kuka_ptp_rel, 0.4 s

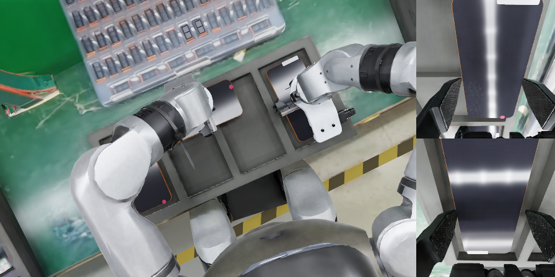R joints -100 -54 124 -4 -26 -28 31, 229 -145 27, -1 1 -100, -11 99 1, 81. L joints -112 29 -118 6 101 -47 26, 268 51 55, -2 -3 -100, 100 6 -2, 74. Camera 174 20 741, 6 4 -100, -32 -95 -6

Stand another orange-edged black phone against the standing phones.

R: PTP_REL {A1 0.16, A2 -0.09, A3 -0.09, A4 -0.19, A5 -0.02, A6 0.15, A7 -0.08}
R: GRIP(40.4)
L: PTP_REL {A1 -1.12, A2 -1.18, A3 -2.57, A4 0.88, A5 -1.44, A6 2.03, A7 0.78}
L: GRIP(82.2)
